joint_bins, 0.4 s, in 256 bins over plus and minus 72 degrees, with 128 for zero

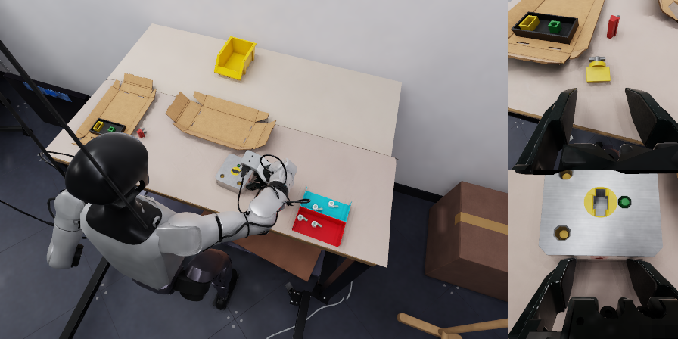R joints -60 -55 63 44 33 -11 72, 309 -163 23, 1 56 -83, 100 -5 -2, 56. L joints 32 13 26 -54 -35 52 9, 182 260 41, 82 24 -52, 28 -96 0, 51. Camera -145 -360 937, 46 19 -86, 38 -92 0

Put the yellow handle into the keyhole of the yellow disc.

121 138 131 121 124 137 124 176 128 128 128 128 128 128 128 163
